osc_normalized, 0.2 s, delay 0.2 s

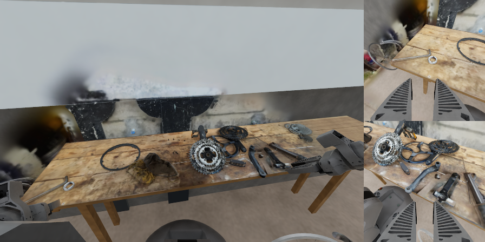R 206 -449 84, 48 38 -79, 62 -79 0, 42. L 41 476 77, 60 37 -71, 53 -85 0, 57. Base. Camera -233 22 571, 86 0 -50, 0 -100 0

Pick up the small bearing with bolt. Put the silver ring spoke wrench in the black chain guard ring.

[0.000, 0.000, 0.000, 0.000, 0.000, 0.000, 0.29, 0.000, 0.000, 0.000, 0.000, 0.000, 0.000, 0.04, 0.061, 0.001, 0.005]
